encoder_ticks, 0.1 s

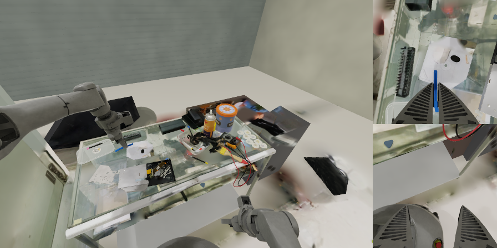R joints -75 0 0 -113 0 -69 0, 331 -226 -191, 33 0 -95, 0 -100 0, 119. L joints -15 54 76 -80 -13 52 -56, 611 352 50, 18 -6 -98, -84 -53 -13, 9. Base. Camera 52 24 655, 78 0 -63, 0 -100 1
1199,2052,2045,767,2046,1264,2045,119,1882,2667,2909,1140,1902,2636,1406,9,0,0,2048

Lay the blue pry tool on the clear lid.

1199,2052,2045,767,2046,1264,2045,119,1889,2712,2907,1188,1910,2554,1405,0,0,0,2048
